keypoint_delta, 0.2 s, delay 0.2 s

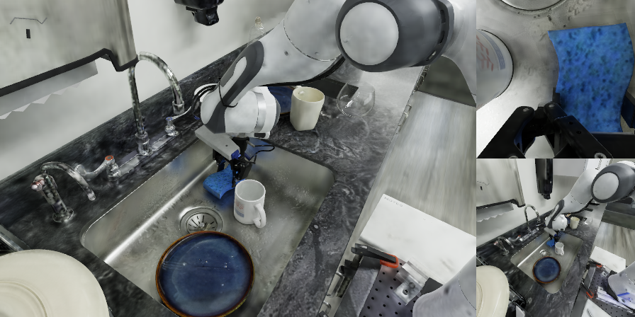R 2 668 683, -13 98 -12, -68 0 73, 61. Camera 554, 3 65 76, 100 -5 0

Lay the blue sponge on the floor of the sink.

R493511504471500527525500471
